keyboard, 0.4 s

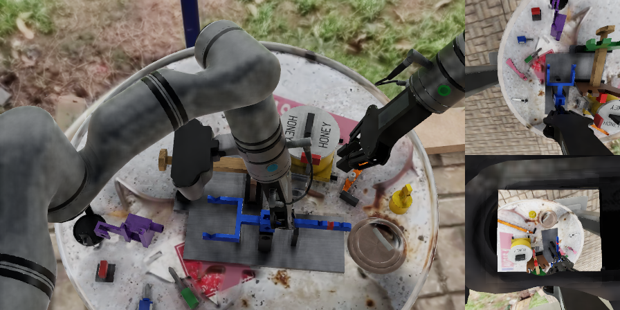R 150 642 376, -51 85 -10, -16 -21 -96, 15. L 81 751 336, 25 96 -11, 9 9 99, 8. Camera 846, 0 86 51, 100 0 0

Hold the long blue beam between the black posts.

L> f2 w2 i1 x8
